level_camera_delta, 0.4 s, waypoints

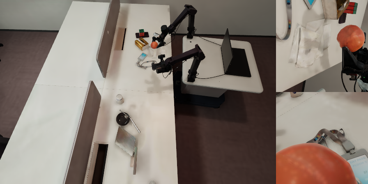R 171 1108 1101, -64 31 -71, -67 23 70, 72. L 202 1057 860, -22 51 83, -15 -86 49, 87. Camera 1258, 0 89 45, 100 0 0

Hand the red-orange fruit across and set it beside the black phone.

R481513652515519490460 L499499500501500500501
